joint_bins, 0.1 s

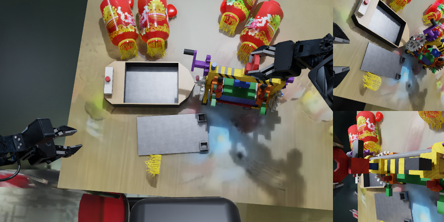R joints -66 -63 76 -93 138 -19 -54, 502 -226 292, 14 69 -71, -98 18 -3, 50. L joints -29 108 -60 -136 54 10 -27, 292 269 280, 25 -62 -74, -93 -37 -1, 36. Camera 155 20 1162, 24 0 -97, 0 -100 0

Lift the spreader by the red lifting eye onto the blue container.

128 128 128 128 128 129 128 19 128 128 128 128 128 128 128 91
